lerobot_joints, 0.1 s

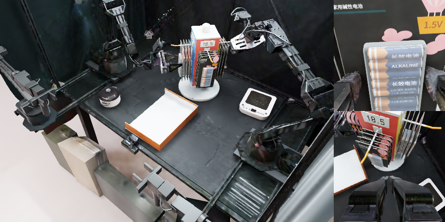R joints -26 -32 14 1 71 0, 131 -190 355, 23 55 -80, 92 -40 0, 0. L joints -11 4 52 116 71 -147, 110 85 194, 74 -67 -3, -67 -74 -2, 55. Camera -758 -557 963, 53 44 -73, 64 -77 0
{"right_j1.pos": -26.3, "right_j2.pos": -31.6, "right_j3.pos": 14.4, "right_j4.pos": 1.0, "right_j5.pos": 70.5, "right_j6.pos": 0.1, "right_grip.pos": 0, "left_j1.pos": -10.7, "left_j2.pos": 3.8, "left_j3.pos": 52.0, "left_j4.pos": 115.7, "left_j5.pos": 71.1, "left_j6.pos": -147.2, "left_grip.pos": 99}

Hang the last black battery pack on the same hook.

{"right_j1.pos": -26.3, "right_j2.pos": -31.6, "right_j3.pos": 14.4, "right_j4.pos": 1.0, "right_j5.pos": 70.5, "right_j6.pos": 0.1, "right_grip.pos": 0, "left_j1.pos": -15.7, "left_j2.pos": 1.2, "left_j3.pos": 54.6, "left_j4.pos": 111.5, "left_j5.pos": 73.3, "left_j6.pos": -145.8, "left_grip.pos": 100}
